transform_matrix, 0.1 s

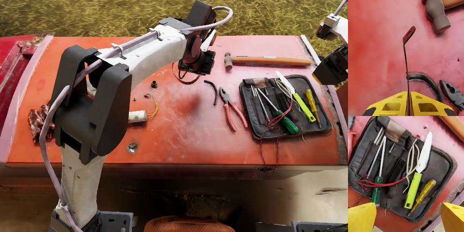R 385 -268 189, 21 20 -96, 66 -76 -1, 63. L 463 26 80, 35 -32 -88, -35 -92 19, 2. Camera 45 86 613, 42 4 -91, 5 -100 -2
right matrix: 0.726 0.655 0.210 0.385 0.624 -0.755 0.199 -0.268 0.290 -0.013 -0.957 0.189; gripper: 0.063
left matrix: 0.868 -0.351 0.352 0.463 -0.240 -0.916 -0.320 0.026 0.435 0.194 -0.879 0.080; gripper: 0.002

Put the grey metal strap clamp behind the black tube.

right matrix: 0.726 0.655 0.210 0.385 0.624 -0.755 0.200 -0.268 0.289 -0.014 -0.957 0.188
left matrix: 0.841 -0.467 0.274 0.507 -0.345 -0.852 -0.394 0.009 0.417 0.237 -0.877 0.048; gripper: 0.000
